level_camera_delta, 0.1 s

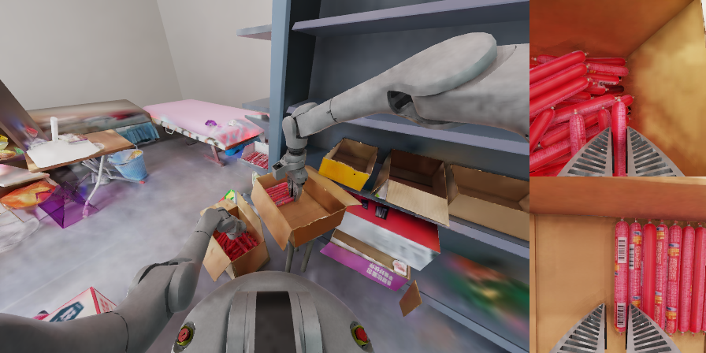R 135 505 552, 9 99 7, -41 -2 91, 25. L -126 818 579, 14 89 43, 77 -37 52, 15. Base. Camera 987, 0 58 81, 100 0 0

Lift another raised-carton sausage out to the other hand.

R500501499500500500499 L500500500500500500494 B500500500
